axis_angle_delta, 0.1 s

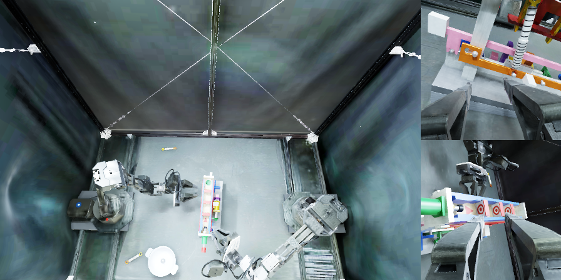R -116 -16 275, 69 62 -36, 56 -15 82, 22. L 84 63 86, 4 -99 -16, -97 -7 25, 35. Camera -219 19 1244, 45 -2 -89, 1 -100 2

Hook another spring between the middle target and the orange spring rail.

right position: 0.0 0.0 0.0; gripper: 2.2
left position: 3.7 0.4 0.0; rotation: 0.45 0.60 0.66 11.9; gripper: 3.6
